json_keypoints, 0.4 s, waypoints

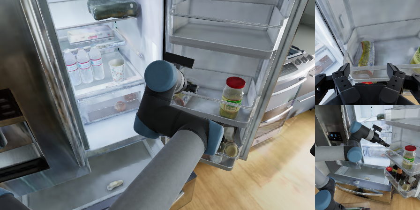R 445 -370 713, 55 -58 -61, -76 -65 -7, 70. Camera -122 1 1172, 69 -34 -63, -43 -90 0
{"arm": {"points": [379.6, -300.8, 786.1, 479.4, -341.0, 716.4, 410.9, -399.2, 710.0]}}

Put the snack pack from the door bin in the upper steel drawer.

{"arm": {"points": [451.0, -435.9, 725.1, 556.6, -457.5, 655.7, 493.3, -519.4, 637.5]}}
